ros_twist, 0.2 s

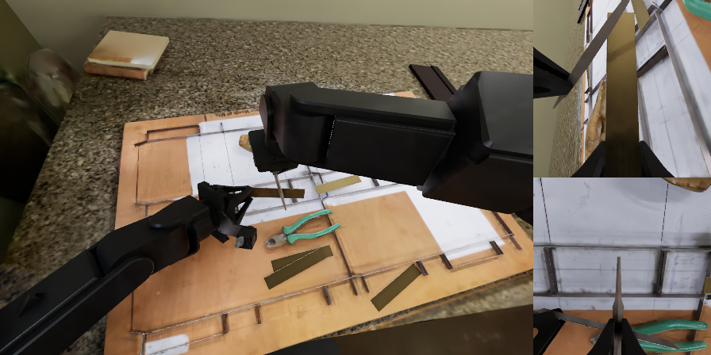R 524 41 128, 6 0 -100, 15 -99 1, 5. L 491 100 87, 57 -74 -37, -53 1 -85, 22. Camera 284 110 506, 50 -11 -86, -9 -99 8

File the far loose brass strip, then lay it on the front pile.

right_twist: {linear: {x: -0.009, y: 0.011, z: -0.016}, angular: {x: 0.01, y: 0.00, z: -0.04}}
right_gripper: {position: 0.000}
left_twist: {linear: {x: 0.000, y: 0.000, z: 0.000}, angular: {x: 0.00, y: 0.00, z: 0.00}}
left_gripper: {position: 0.009}
